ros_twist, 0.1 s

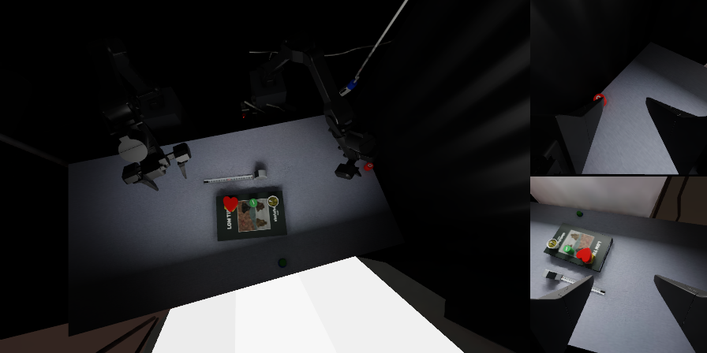R 449 -159 222, 56 12 -82, 21 -98 0, 85. L 509 480 100, 51 50 -70, 67 -74 -3, 61. Camera 695 75 914, -27 6 -96, 23 97 0

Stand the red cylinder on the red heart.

right_twist: {linear: {x: 0.000, y: 0.000, z: 0.000}, angular: {x: 0.00, y: 0.00, z: 0.00}}
right_gripper: {position: 0.086}
left_twist: {linear: {x: -0.049, y: 0.182, z: -0.102}, angular: {x: 0.12, y: -0.21, z: 0.52}}
left_gripper: {position: 0.062}
